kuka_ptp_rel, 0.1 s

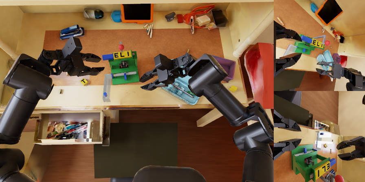R joints -54 -29 49 -94 -14 41 72, 480 22 122, -11 74 -66, 99 11 -4, 25. L joints -58 58 -43 -99 35 45 -58, 545 208 188, 28 -69 -67, -93 -36 -2, 39. Camera 150 58 974, 33 -1 -94, -2 -100 0

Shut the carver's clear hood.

R: GRIP(25.4)
L: PTP_REL {A1 -4.21, A2 -4.63, A3 -3.28, A4 10.21, A5 -4.31, A6 -6.83, A7 -6.89}
L: GRIP(40.2)
